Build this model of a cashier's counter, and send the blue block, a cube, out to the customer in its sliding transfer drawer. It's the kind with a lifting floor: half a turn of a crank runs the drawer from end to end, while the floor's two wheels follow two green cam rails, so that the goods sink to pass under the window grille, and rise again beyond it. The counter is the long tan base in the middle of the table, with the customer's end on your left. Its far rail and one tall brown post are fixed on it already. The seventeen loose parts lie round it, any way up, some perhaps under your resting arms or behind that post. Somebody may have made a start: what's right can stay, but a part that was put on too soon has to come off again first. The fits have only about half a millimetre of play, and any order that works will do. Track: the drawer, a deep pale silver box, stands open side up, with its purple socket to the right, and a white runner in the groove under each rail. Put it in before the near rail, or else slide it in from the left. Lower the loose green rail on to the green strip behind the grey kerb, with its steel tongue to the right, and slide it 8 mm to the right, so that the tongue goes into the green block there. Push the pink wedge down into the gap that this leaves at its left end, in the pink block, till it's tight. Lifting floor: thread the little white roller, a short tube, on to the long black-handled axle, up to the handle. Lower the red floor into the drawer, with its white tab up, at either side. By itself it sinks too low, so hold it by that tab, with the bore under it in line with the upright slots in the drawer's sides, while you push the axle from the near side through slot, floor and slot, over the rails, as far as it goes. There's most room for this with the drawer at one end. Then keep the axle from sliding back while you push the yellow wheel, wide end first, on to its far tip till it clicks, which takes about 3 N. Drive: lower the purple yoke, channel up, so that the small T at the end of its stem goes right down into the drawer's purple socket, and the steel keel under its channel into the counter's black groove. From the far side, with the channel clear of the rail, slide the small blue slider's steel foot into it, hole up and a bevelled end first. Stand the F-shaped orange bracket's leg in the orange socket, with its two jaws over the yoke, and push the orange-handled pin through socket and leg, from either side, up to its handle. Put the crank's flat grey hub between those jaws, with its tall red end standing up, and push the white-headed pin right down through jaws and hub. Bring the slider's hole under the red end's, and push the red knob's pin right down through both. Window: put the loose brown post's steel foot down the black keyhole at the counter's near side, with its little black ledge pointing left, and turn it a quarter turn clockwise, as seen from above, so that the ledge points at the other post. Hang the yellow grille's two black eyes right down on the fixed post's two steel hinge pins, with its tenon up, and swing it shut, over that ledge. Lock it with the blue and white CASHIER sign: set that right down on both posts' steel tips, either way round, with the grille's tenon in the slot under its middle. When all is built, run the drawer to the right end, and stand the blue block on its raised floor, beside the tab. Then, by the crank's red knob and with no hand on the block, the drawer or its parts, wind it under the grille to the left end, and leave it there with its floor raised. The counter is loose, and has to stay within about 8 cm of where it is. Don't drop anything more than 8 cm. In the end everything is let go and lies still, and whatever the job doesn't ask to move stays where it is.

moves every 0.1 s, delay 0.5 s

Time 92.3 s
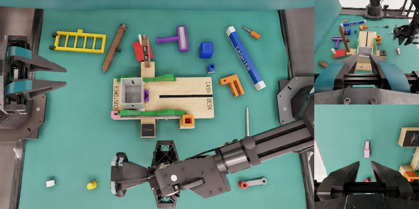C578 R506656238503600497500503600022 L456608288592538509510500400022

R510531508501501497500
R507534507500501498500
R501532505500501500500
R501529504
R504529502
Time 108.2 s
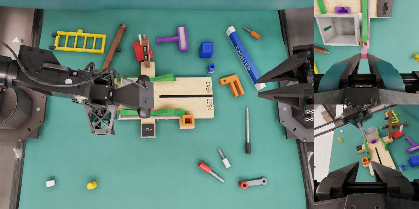C578 R555609285411546499512526596024 L474645277502600502502502400012

R495509503503500496500 L499502500
R495509504501501496500
R496510504502501496500
R496507504501501497500
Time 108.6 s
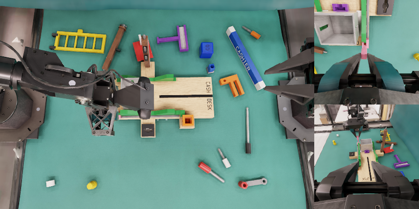C578 R557605287407535504506504600024 L473647277499600501502501400012

R498504502
R499502501
hold
hold
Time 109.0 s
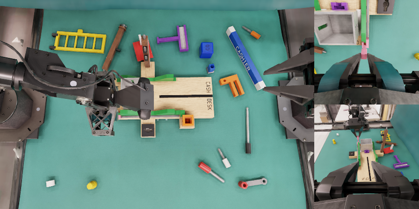C578 R556606287407536504505502600024 L472648277498600501502501400012

hold
hold
L499504499
L498509499501501501490
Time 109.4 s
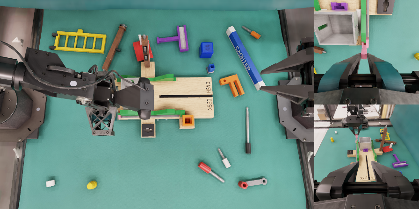C578 R556607288408538505506501600024 L472648277498600501502501400012

L499508499
L500505498
L501503498
L500504498
L500505498
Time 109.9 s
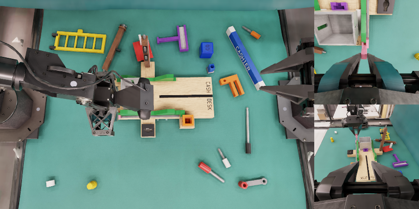C578 R556607288408538505506501600024 L472649277498600501502501400012

L500506498
L500506499
L501506499500501500490
L501506498
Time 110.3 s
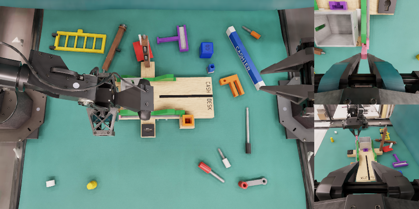C578 R556607288408538505506501600024 L472651277498600502502502400012

L500506498
L500506498
L500506498
L499506498
L499506498
L499506498
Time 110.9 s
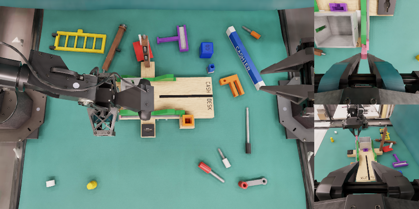C578 R556607288408538505506501600024 L473651277499600501502501400012

L499506498
L499506498
L499506498
L499506498
L498506498
L499506498
L499506498
L500502499500500500490
L500498499
L499498499
L496498500500500502490
L497499500
L497499500
L499500500
L499501500
L499502501
L499503500
L499504500
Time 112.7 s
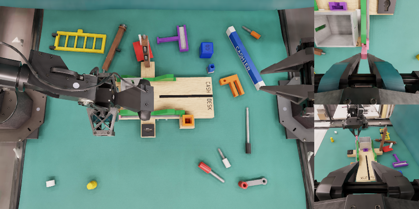C578 R556607288408538505506501600024 L472651277498600501502502400012

L499505500
L499506500
L499506500
L500507500
L500507500
L500506500
L499506500
L499506500
L499506500
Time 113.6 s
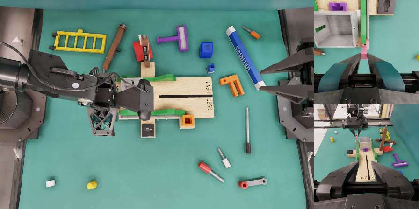C578 R556607288408538505506501600024 L472651277499600501502501400012

L499506500
L499506500
L499506500
L499506500
L499506500
L499506500
L499506500
L499506500
L499506500
L500502499500500500490
L501498498
L500498498
L498498498500500502490
L498499498
L498500498
L500501498
L501501498
L500502497
L500503498
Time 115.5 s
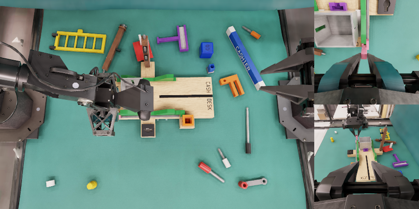C578 R556607288408538505506501600024 L472651277498600501502501400012

L500504498
L500504498
L500505498
L500506498
L499507498
L500507497
L500507498
L501507498
L499507498
L499507498
L500506498
L500506498
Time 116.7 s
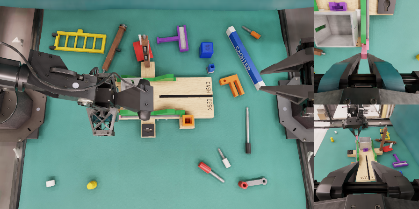C578 R556607288408538505506501600024 L472651277499600501502501400012

L499507498
L499507498
L499507498
L499507498
L499507498
L499507498
L499507498
L499507498
L499507498
L499507498
L499507498
L499507498
L499507498
L500503499500500500490
L501498500
L499498500
L497498500
L496499501500499501490
L497499501
L498500500
L498501500
L498502500
L497502501
L497503501
L498504500
L498504501
L498505500
L498506500
L499507500
L499507500
L499507500
L498507500
L499506500
L499506500
L499506500
L499506500
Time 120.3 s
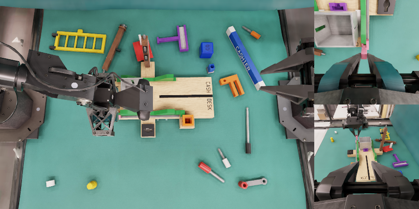C578 R556607288408538505506501600024 L472651277499600501502501400012

L499506500
L499506500
L498506500
L498506500
L499506500
L499507500
L499506501
L499506501
L499506500
L498506501
L499506500
L498507500
L499506500
L501502500
L502499500500500500490
L500498500500500501490
L499498500
L499499500500500502490
L499500500
hold
L501502500
L501502500
L501503500
L501504500
L501505500
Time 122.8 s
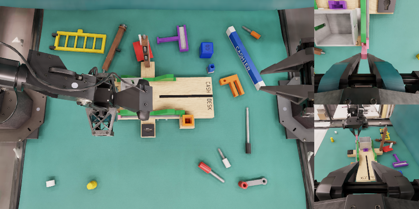C578 R556607288408538505506501600024 L472651277498600501502501400012

L501505500
L500506500
L500507500
L500508500
L501507500
L501507500
L500507500
L499504501
L498502500
L498501501
hold
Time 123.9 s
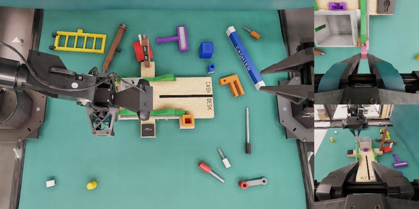C578 R556607288408538505506501600024 L472651277499600501502501400012

hold
L498503500
L497505500
L497506500
L498507501
L498506499
L497507499
L498506499
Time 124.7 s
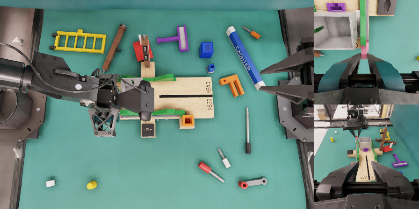C578 R556607288408538505506501600024 L473653277499600501502501400012

L498506499
L498505499
L499506498
L499505499
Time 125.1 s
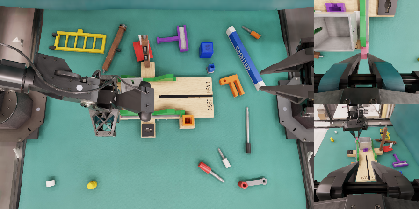C578 R556607288408538505506501600024 L473654277499600501502501400012

L498505499
L499504499
L498505499
L498505499
L498505499
L499505499
L499505499
L498505499
L498505499
L498505498
L498505499
L498505499
R496509495494501493500 L499502500500500501523
R492519490487501486500 L500499502500500500523
R493525483482502481500 L501498501500499499517
R496524480479504480500 L502498501
R500524478479506480500 L506493499500500497500
R502522478480507480500 L509488499500500495500
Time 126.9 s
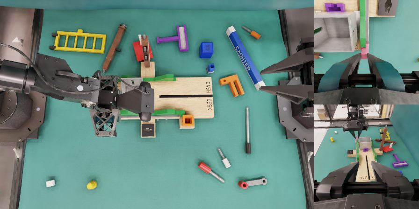C578 R555608288408539505507503600024 L473655277499600501502501400015

R503520478481510479500 L509483499500500495500
R503518477482512479500 L508478499500500495500
R504516476484513479500 L502475499500500496500
R504515477486515480500 L495474500500500496500
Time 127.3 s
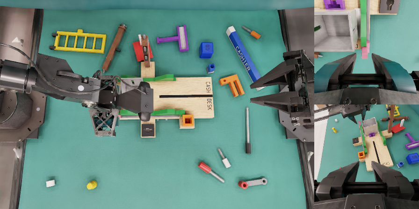C578 R554618282420559497515525596024 L472656277497600501502501400034

R504515477489518480500 L492469502499499491500
R504514476490519480500 L490466504499499487500
R505515476493520481500 L491464507499499479500
R505515477495522482500 L493463509499498472500
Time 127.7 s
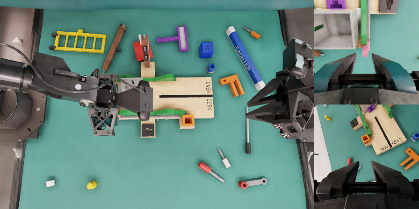C578 R555628274438577489537542583024 L471653277498600502502502400034

R508517478499523483500 L494464510499498468500
R511518479501524483500 L493466509500498467500
R514520481504524484500 L492467509500498468500
R515521483507525484500 L490469509501498468500
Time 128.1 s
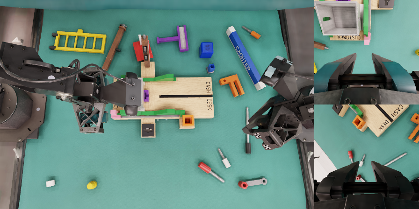C578 R558636265458590488567540562024 L468643278507600501502501400034

R518524486511525486500 L489469509502498468500
R521527489514525487500 L487470508502498468500
R521520492513522492500 L486471507502498468500
R519512494511519497500 L485472508503497469500
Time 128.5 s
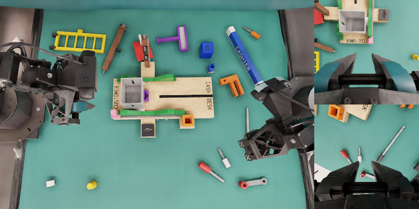C578 R562643257477597496591523535024 L465631282542591501504499400034

R510503497507511500500 L490470507503497472500
R504499500504503500500 L496466506503498475500
R500496503 L501475504502499485500
R500496503 L502488503500499493500
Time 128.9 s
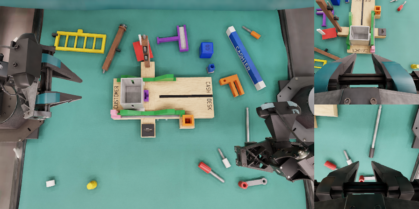C578 R570653251497599512600503503024 L460620285573568504506499400034

R500496502 L503496501
R500496502 L503497500
R500497501 L503497500
R500497501 L503497500
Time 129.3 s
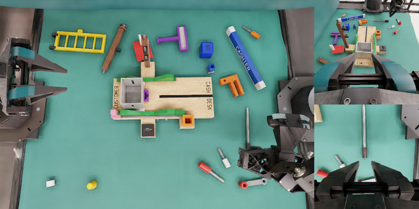C578 R574656249501598520600501490024 L456610288591541508509501400034

R500497501 L503498499
L502499499
L502497499
L501497499
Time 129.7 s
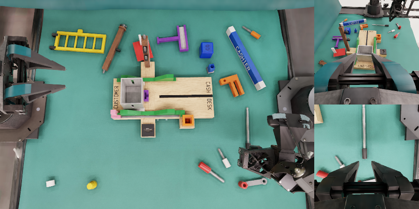C578 R574656250501598521600501490024 L455608288592538509509501400034

L501497499
L501496499
L500496500
L500498500
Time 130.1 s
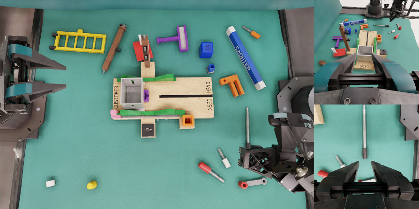C578 R574655250501598521600501490024 L456609288592538509510500401034

hold
hold
hold
hold
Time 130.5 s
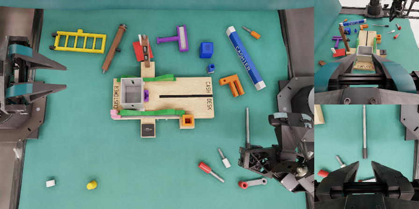C578 R574655250501598521600501490024 L456608288592538509510500400034

R505514506501500498500
R509527512501500496500
R506531511500500497500
R500527507498500499500
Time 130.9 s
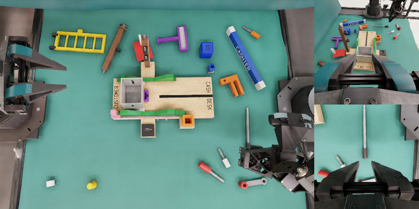C578 R574655250501598521600502490024 L456608288592538509509500400034

R499521505
R501518505
R501515505500500499500
R499513505499500500500
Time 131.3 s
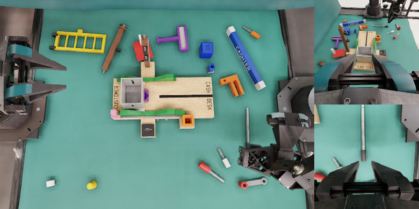C578 R575659251501598521600500491024 L456608288592538508509500400034

R498509504
R499507504
R501505504
R501505504
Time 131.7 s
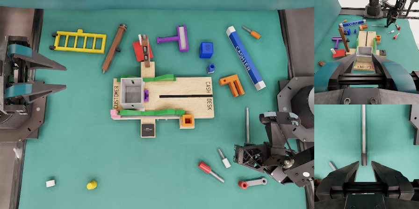C578 R574666251500598518600501492024 L456608288592538509509500400034

R501504504
R501503504
R501503504
R502503504
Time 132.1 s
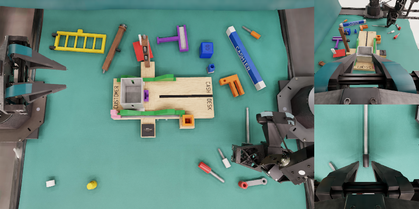C578 R573668251499599517600502492024 L456608288592538509509500400034

R502502503
hold
hold
hold
R500500500500500501476
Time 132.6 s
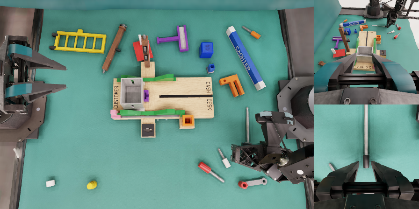C578 R573668252500599517600502492024 L456608288592538509509500400034

R500500500500500501476
R499500499499500501486
R500500500500501500486
R500500500500500500486
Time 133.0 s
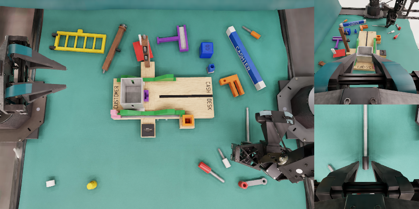C578 R573669252500598517600501491024 L456608288592538509509500400034

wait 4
R486486494500500503490 L507511486501507507500
R472473487499498506490 L514524473503513515500
R450469483501495512490 L512532458506521519500
R437473484503493516490 L507534450507525520500
R429479486504492518490 L500532449508525518500
R426482486505492519490 L495531449508525518500
